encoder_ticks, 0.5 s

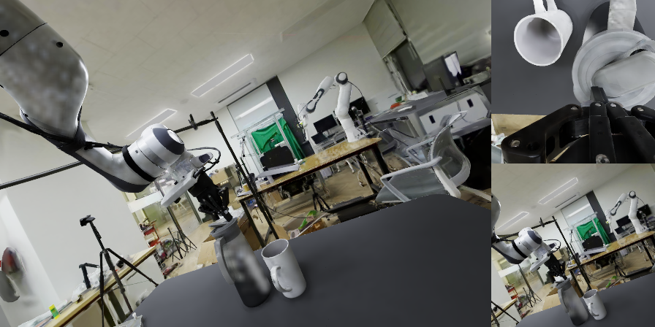R joints -11 30 15 -102 -28 137 25, 692 4 248, 16 -20 -97, 9 98 -19, 0. Camera 204 -303 375, 94 34 0, 31 -84 -44
1927,2388,2224,887,1733,3602,2334,0

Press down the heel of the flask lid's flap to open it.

1911,2323,2243,874,1769,3568,2304,0
